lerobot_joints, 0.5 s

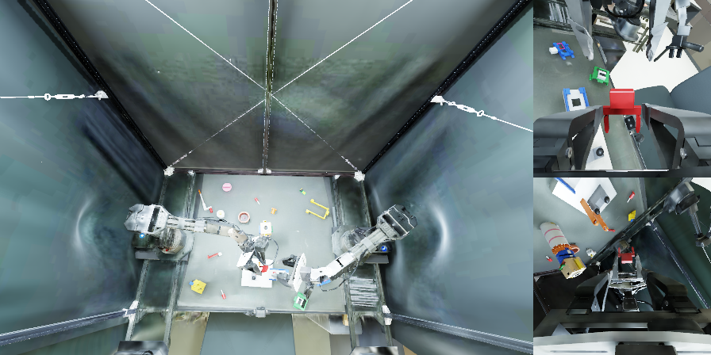R joints 35 -14 29 -62 40 -63, -140 -60 286, 7 86 -51, -76 38 53, 56. L joints -2 -1 19 -62 39 47, -138 5 247, -60 -61 -52, -79 37 49, 42. Camera -196 16 1252, 43 -2 -90, 1 -100 3
{"right_j1.pos": 35.0, "right_j2.pos": -14.1, "right_j3.pos": 28.9, "right_j4.pos": -62.1, "right_j5.pos": 40.4, "right_j6.pos": -63.4, "right_grip.pos": 87, "left_j1.pos": -1.6, "left_j2.pos": -0.6, "left_j3.pos": 19.4, "left_j4.pos": -62.4, "left_j5.pos": 38.8, "left_j6.pos": 46.6, "left_grip.pos": 66}

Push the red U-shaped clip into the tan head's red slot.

{"right_j1.pos": 35.7, "right_j2.pos": -11.8, "right_j3.pos": 28.7, "right_j4.pos": -63.1, "right_j5.pos": 40.2, "right_j6.pos": -62.7, "right_grip.pos": 86, "left_j1.pos": -1.9, "left_j2.pos": 0.0, "left_j3.pos": 20.3, "left_j4.pos": -62.9, "left_j5.pos": 38.5, "left_j6.pos": 47.2, "left_grip.pos": 49}
